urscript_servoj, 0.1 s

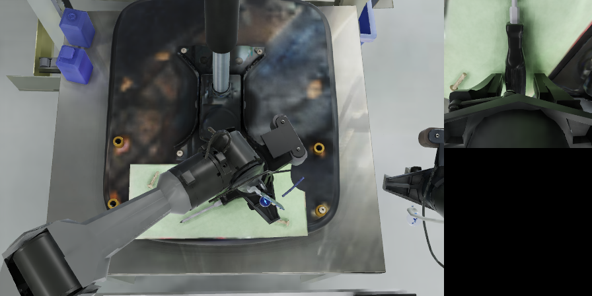R joints -6 55 -42 1 54 -1, 225 -322 127, 48 -6 -87, 12 99 0, 23. L joints -56 108 -89 -2 62 10, 233 -59 74, 10 -21 -97, 90 43 0, 37. Camera 27 3 919, 30 0 -95, -2 -100 0
servoj([-0.1101, 0.9550, -0.7384, 0.0178, 0.9351, -0.0233]) # right
rq_move(187) # right
servoj([-0.9694, 1.8911, -1.5458, -0.0410, 1.0882, 0.1724]) # left
rq_move(145) # left

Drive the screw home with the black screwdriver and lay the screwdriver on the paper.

rq_move(185) # right
servoj([-0.9746, 1.8966, -1.5480, -0.0306, 1.1125, 0.1653]) # left
rq_move(143) # left
